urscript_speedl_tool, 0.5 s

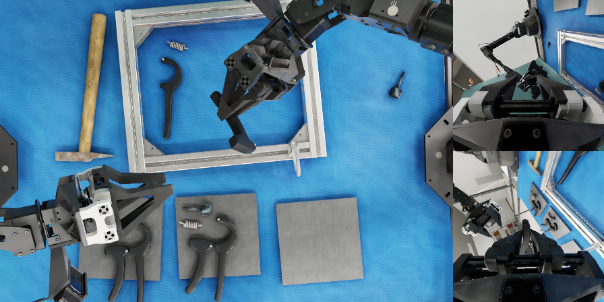R 7 624 76, -67 45 -59, 48 87 12, 15. L -82 555 -31, 94 27 21, -32 92 24, 41. Camera 836, 1 100 3, 100 -1 0

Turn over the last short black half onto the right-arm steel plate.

speedl(in_tool([-0.019, -0.011, 0.038, 0.21, -0.08, 0.18]), a=5) # right
rq_move(255) # right
speedl(in_tool([-0.008, -0.005, 0.024, 0.02, -0.01, 0.32]), a=5) # left
rq_move(88) # left
